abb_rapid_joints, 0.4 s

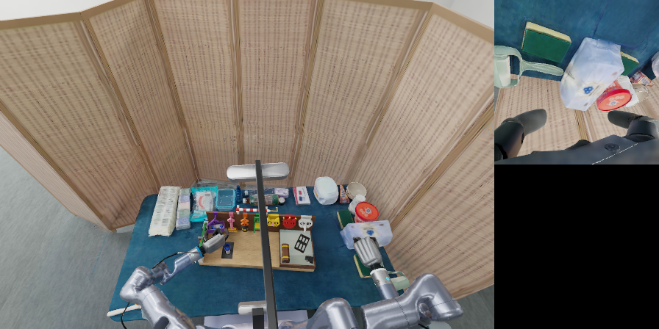R joints 11 -47 -8 -106 -85 89 -57, 310 -492 252, 41 -40 -82, 87 45 21, 65, tips -15 87 132, -23 144 135, -28 81 85, -45 82 78, -63 85 72. L joints -43 -85 -2 -60 113 67 69, 485 178 143, 88 9 -48, 9 -100 -2, 89, tips 0 72 140, 10 153 148, 16 84 79, 34 90 74, 51 88 66. Camera -105 22 1252, 69 -2 -73, -5 -100 -2
T_ROB_R: MoveAbsJ [10.6,-46.8,-8.5,-106.4,-85.2,88.8,-56.9], vmax, fine, tool0;
T_ROB_R: g_MoveTo 64.8;
T_ROB_R: Set_thumb [-15.4,86.9,132.0];
T_ROB_R: Set_index [-22.8,144.3,134.8];
T_ROB_R: Set_middle [-28.2,81.5,85.3];
T_ROB_R: Set_ring [-45.0,82.3,77.6];
T_ROB_R: Set_little [-63.1,85.1,72.5];
T_ROB_L: MoveAbsJ [-42.7,-84.6,-2.1,-59.9,113.3,66.8,68.7], vmax, fine, tool0;
T_ROB_L: g_MoveTo 89.2;
T_ROB_L: Set_thumb [-0.2,71.9,140.4];
T_ROB_L: Set_index [10.4,152.6,148.0];
T_ROB_L: Set_middle [16.2,84.1,79.2];
T_ROB_L: Set_ring [34.1,89.5,73.6];
T_ROB_L: Set_little [51.4,87.7,66.4];

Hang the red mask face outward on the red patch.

T_ROB_R: g_MoveTo 68.1;
T_ROB_R: Set_thumb [-15.3,87.6,131.4];
T_ROB_R: Set_index [-22.9,143.6,134.8];
T_ROB_R: Set_middle [-28.1,81.5,85.3];
T_ROB_L: MoveAbsJ [-34.1,-76.2,-4.5,-81.2,108.0,65.5,78.8], vmax, fine, tool0;
T_ROB_L: g_MoveTo 96.9;
T_ROB_L: Set_thumb [-0.2,72.6,140.0];
T_ROB_L: Set_index [10.5,151.9,148.2];
